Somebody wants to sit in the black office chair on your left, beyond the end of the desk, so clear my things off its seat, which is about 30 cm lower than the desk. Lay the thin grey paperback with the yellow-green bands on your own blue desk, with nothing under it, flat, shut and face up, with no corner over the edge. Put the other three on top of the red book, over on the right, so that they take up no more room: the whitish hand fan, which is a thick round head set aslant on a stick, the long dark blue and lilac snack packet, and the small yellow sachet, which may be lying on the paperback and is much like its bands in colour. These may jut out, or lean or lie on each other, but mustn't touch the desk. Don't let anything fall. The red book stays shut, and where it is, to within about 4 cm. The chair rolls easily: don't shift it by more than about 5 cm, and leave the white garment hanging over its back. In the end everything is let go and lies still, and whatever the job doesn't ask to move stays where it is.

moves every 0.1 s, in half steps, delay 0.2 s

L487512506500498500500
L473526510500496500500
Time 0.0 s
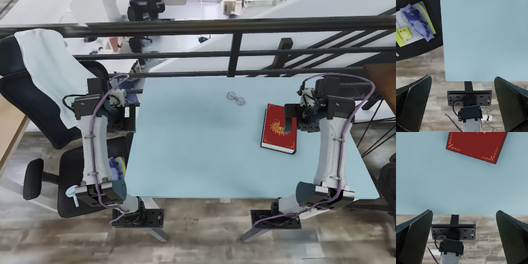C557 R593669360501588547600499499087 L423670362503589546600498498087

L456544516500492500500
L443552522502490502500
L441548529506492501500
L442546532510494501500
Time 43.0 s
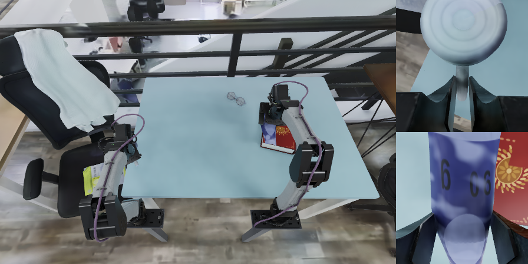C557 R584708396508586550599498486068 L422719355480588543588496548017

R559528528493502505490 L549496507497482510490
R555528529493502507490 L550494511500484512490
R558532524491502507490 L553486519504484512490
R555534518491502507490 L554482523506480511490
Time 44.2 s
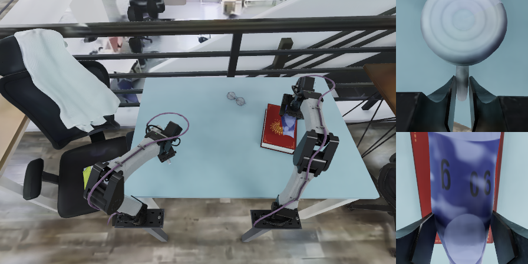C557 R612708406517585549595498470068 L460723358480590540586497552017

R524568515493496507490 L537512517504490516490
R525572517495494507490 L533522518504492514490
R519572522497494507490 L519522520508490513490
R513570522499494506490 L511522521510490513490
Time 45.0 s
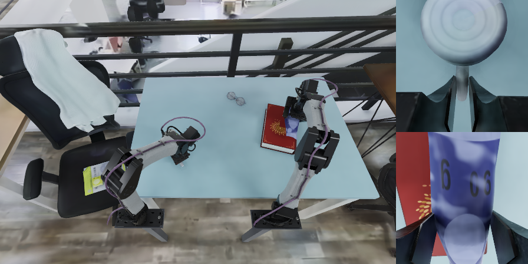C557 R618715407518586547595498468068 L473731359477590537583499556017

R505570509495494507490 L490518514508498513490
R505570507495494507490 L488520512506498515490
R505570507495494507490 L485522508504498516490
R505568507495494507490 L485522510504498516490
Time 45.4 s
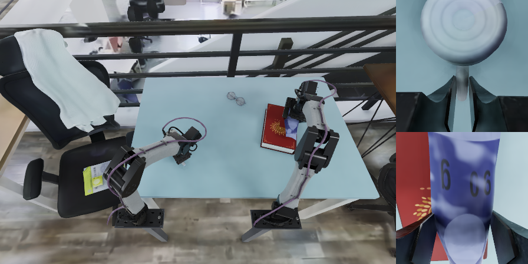C557 R619717408518586547595498468068 L474733360478590538583497556017

R503564508495494509490 L483516508506498515490
R503560506495492507490 L481510509506498515490
R503558504495492507490 L481506507504498516490
R501556504495492507490 L479504509504498516490
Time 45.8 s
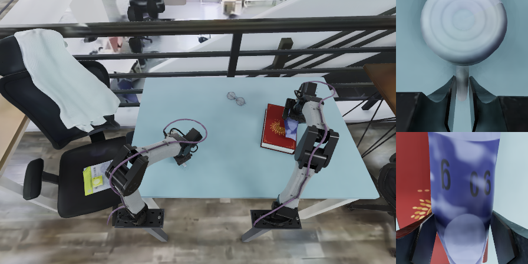C557 R619718408518586547595498468068 L475736360478590538583496556017

R501556504495494509490 L479504507505498518490
R500548502495494507490 L479504507505498518490
R500530502497496505490 L481502507504498516490
R498508502 L487496508503498510490
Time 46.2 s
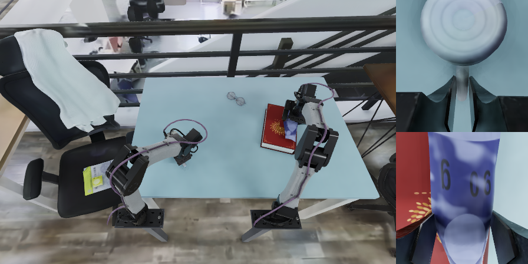C557 R620723409516587546595499469068 L475736360477589539583497556017

R499494506 L491494505503498506490
R499494504 L494494503
R500494502 L498496500
R500494500 L498496500
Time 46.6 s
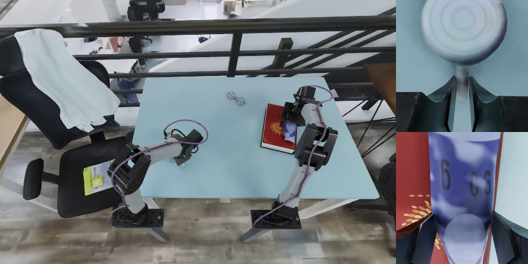C557 R620726409513588546596501471068 L473737361472587541582500557017

R500494500
R500496500
R500496500
R500496500
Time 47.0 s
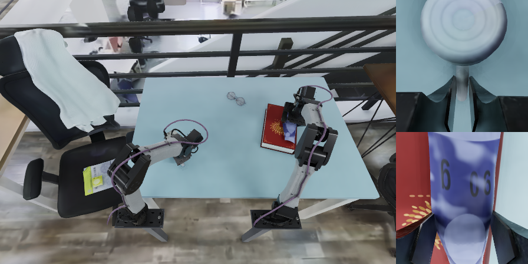C557 R620726409513588546596501471068 L473736361472587540582500557017

R500496500
R500496500
R500496500
R500496500
R500496500
R500496500
R500496500
R500496500
R500496500
R500496500502500500519 L502500498500502500528
R500496500502500500519 L502500498500502500528
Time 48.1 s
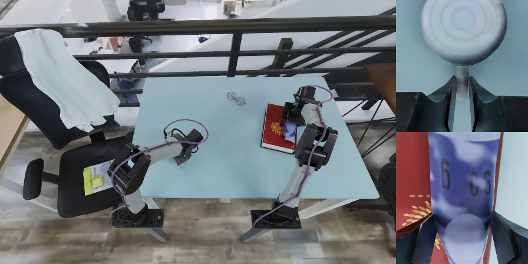C557 R620726409513588546596501471068 L473736361472587540582501557017

R500496500502500500517 L502500500500500500524
hold
hold
L498502498
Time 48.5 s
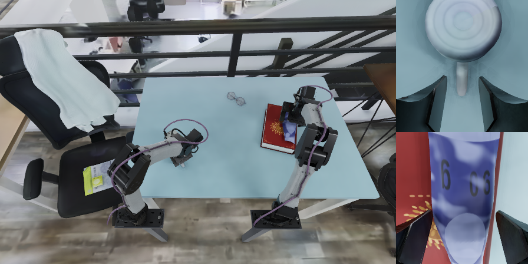C557 R620726409513588546596501471086 L473736361472587541582500557044

L497504496
R500480500 L495476493
R500462498 L494452489
R497430496 L474412486
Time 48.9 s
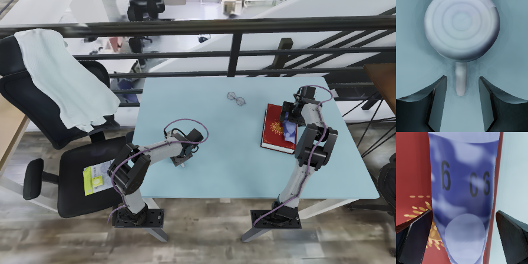C557 R620726409513588546596501471086 L473736361472587540582500557044

R495404495 L457380482502502498500
R473402484496496501500 L429394484502504498500
R453418468492494503500 L409426487500506500500
R439438456488492504500 L399464486494508503500
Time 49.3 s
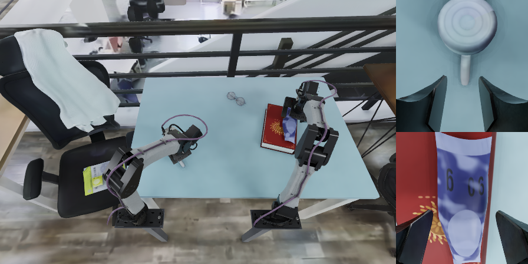C557 R621715412515585551596500471086 L469722361473586542582498557044

R419466453486488504465 L400492482490512503540
R409484454488486504465 L407504483490516503540
R415496456490488503479 L426504488494516499528
R414512452488490504500 L437502497497518496505
